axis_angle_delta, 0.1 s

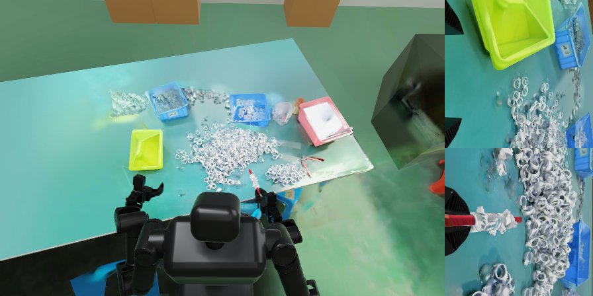R 352 -236 24, 84 26 -48, 30 -95 -1, 14. L 369 330 122, 79 -22 -58, -28 -96 -2, 94. Camera -158 -9 1345, 52 -1 -86, 1 -100 2

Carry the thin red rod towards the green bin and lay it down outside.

right position: 0.4 1.4 3.1; rotation: 0.01 -0.30 0.95 3.1; gripper: 0.0
